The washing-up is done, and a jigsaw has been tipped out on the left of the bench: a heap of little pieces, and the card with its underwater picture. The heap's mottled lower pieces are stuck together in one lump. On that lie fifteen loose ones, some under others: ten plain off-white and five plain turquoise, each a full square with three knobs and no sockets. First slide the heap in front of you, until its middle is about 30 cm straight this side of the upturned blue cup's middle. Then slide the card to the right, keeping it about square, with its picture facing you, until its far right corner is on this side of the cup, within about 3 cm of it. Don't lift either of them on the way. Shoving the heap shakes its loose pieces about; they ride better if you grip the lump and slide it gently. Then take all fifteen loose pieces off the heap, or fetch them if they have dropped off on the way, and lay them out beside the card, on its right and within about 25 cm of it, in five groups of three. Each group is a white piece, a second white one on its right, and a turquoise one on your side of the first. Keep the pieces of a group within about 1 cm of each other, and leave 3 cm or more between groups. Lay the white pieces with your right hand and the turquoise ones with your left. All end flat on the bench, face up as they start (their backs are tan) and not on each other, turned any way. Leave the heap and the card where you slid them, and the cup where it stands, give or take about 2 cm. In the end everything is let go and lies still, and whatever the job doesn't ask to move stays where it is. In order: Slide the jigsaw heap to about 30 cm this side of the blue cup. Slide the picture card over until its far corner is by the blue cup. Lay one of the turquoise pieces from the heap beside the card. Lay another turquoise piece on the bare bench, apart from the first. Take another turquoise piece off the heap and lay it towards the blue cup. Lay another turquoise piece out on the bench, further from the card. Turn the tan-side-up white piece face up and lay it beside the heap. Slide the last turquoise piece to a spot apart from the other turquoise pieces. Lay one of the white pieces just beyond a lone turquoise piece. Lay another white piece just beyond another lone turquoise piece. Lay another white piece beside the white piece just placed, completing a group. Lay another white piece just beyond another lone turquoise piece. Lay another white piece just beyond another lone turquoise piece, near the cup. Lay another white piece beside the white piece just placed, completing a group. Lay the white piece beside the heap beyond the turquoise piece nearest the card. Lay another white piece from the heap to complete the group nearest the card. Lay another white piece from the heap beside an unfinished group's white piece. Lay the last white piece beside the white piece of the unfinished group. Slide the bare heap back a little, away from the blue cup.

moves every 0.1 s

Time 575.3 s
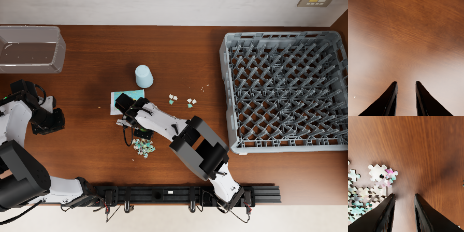C572 R476721303502600502527498596026 L395708302499600499593502536024

R498499483496499501500
R498499484496500501500
R497499484496500501500
R497499483496500501500
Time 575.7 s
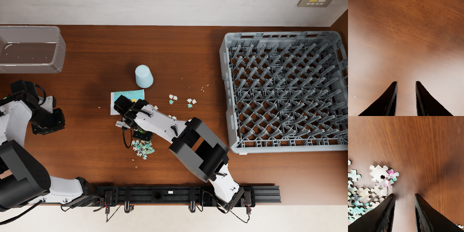C572 R476721302502600502527497596026 L395708302499600499593502536024

R498499485496499501500
R499499487496499501500
R499499488496499501500
R499499488496499501500
R499499488496500501500
R499499488496499501500
R499499488496499502500
R499499488496499502500
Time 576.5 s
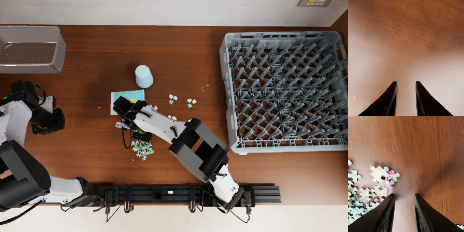C572 R475721301502600502527497596026 L395708302499600499593502536024

R499499486496499501500
R499499484496499501500
R499499482496499501500
R499498482496500501500
